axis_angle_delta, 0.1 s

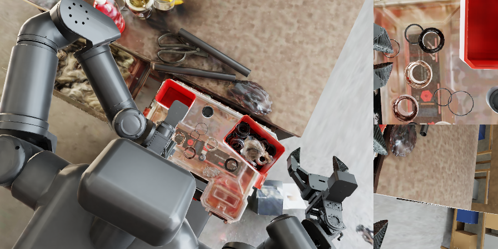R 378 -342 183, 78 21 -58, 27 -96 2, 95. L 169 46 25, 0 0 -100, -2 -100 0, 16. Camera 148 -50 1061, 12 7 -99, 50 -87 0

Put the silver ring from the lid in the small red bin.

left position: 0.0 0.0 -0.4; rotation: 0.75 0.51 0.41 0.1; gripper: 1.6
